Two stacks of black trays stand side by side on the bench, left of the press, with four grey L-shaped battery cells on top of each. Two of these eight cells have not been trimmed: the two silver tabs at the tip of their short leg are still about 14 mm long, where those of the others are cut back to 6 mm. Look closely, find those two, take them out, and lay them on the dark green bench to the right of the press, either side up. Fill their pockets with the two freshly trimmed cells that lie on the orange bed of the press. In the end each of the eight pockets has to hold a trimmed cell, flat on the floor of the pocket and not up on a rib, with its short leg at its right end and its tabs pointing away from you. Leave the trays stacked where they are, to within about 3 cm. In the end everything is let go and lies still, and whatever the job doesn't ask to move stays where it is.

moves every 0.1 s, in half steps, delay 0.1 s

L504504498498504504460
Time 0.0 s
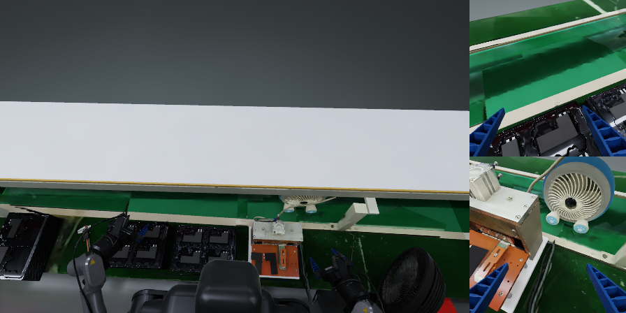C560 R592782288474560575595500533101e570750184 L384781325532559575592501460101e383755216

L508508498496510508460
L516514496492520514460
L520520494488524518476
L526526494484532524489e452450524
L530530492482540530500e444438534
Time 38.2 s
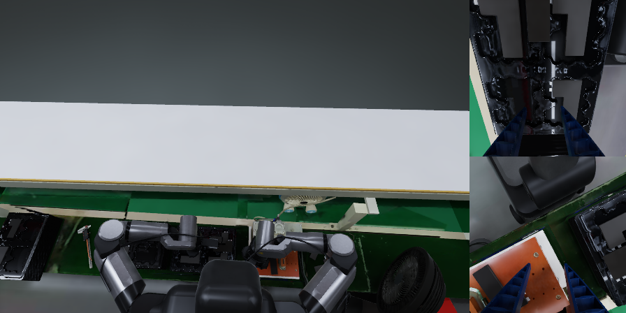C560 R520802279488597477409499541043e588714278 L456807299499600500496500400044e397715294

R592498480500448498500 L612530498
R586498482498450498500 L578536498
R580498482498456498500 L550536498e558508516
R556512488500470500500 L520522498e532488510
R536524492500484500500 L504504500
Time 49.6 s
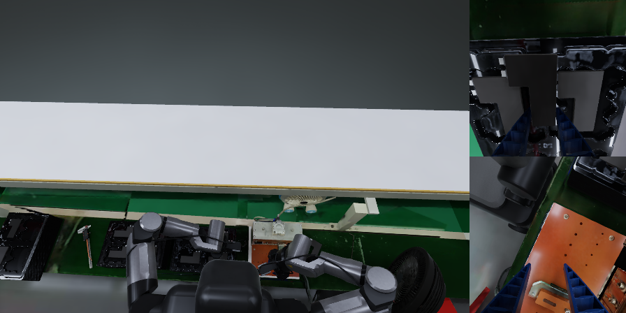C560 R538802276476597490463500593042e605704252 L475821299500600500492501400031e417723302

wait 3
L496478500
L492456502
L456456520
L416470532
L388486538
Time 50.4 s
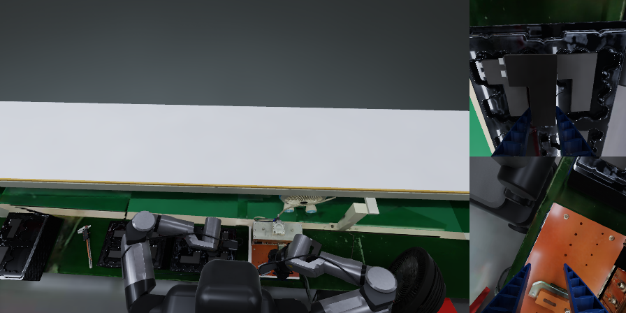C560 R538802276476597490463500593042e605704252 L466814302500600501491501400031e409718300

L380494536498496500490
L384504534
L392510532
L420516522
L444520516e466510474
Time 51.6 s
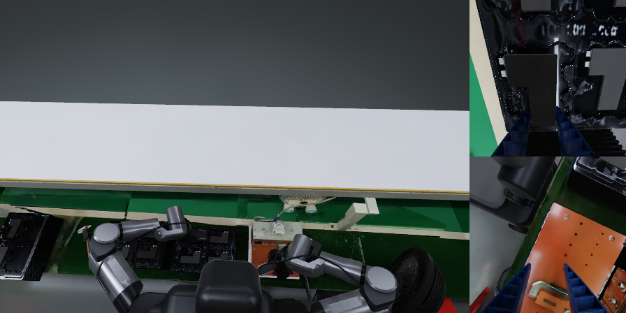C560 R538802276476597490463500593042e605704252 L435817312500600500493500400031e387713289

L502524500
L500522498
L500518500
L500514498
L500508500
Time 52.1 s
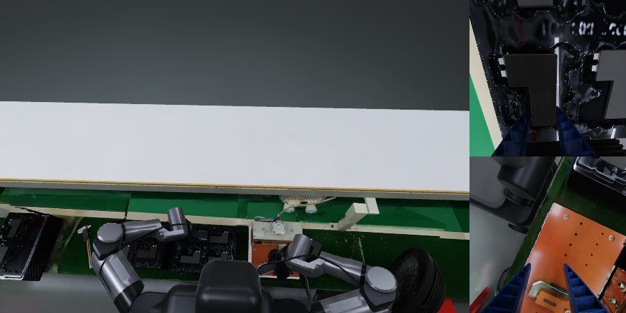C560 R538802276476597490463500593042e605704252 L436822312500600500493500400031e388716289

L500504500
L500502500502498500515
L500502500500498500515
L500502498500500500510
hold
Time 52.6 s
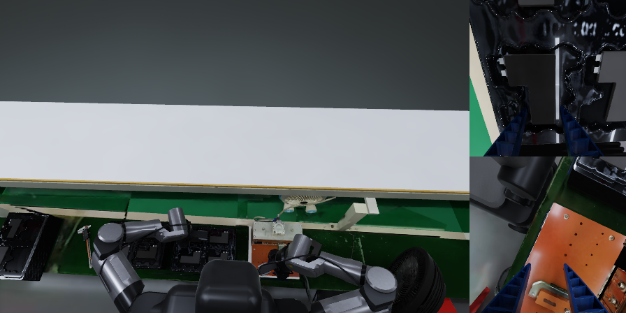C560 R538802276476597490463500593042e605704252 L435822312500600500494500400044e388716289

hold
hold
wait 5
L500482500
L500464500
L500442504
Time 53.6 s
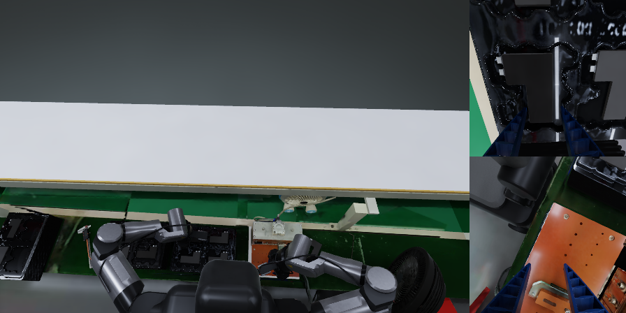C560 R538802276476597490463500593042e605704252 L435819311500600500494500400044e387714289

L502432504
L502442506
L502458506
L500478504
L500492504
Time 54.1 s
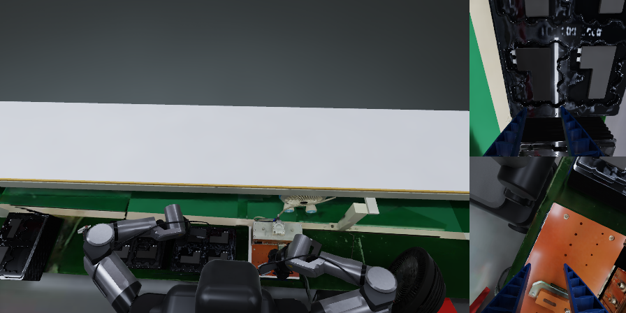C560 R538802276476597490463500593042e605704252 L436808311500600500494500400044e385708288

hold
hold
hold
hold
hold
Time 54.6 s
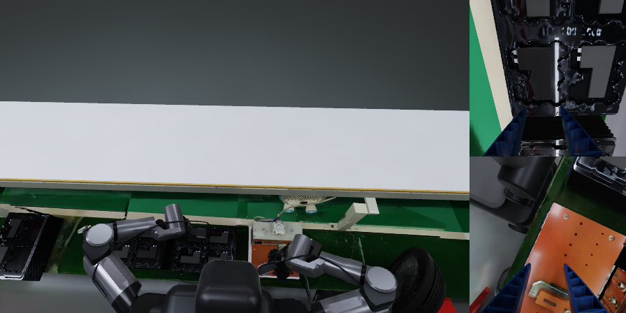C560 R538802276476597490463500593042e605704252 L435808312500600500494500400044e385708287

hold
hold
hold
hold
hold
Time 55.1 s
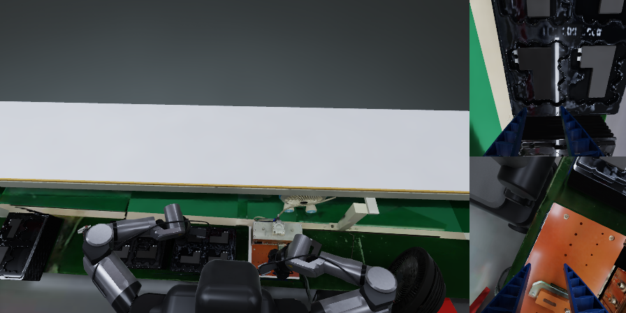C560 R538802276476597490463500593042e605704252 L435808312500600500494500400044e385708287

hold
hold
hold
hold
hold
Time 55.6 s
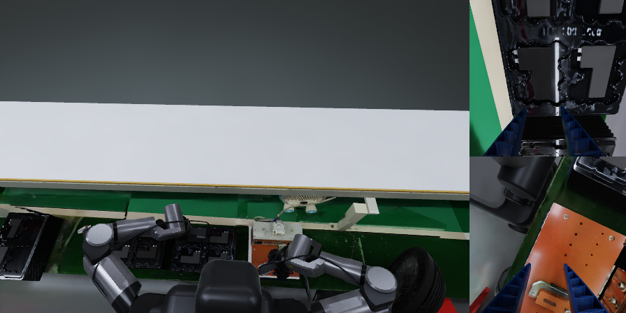C560 R538802276476597490463500593042e605704252 L435808312500600500494500400044e385708287

done
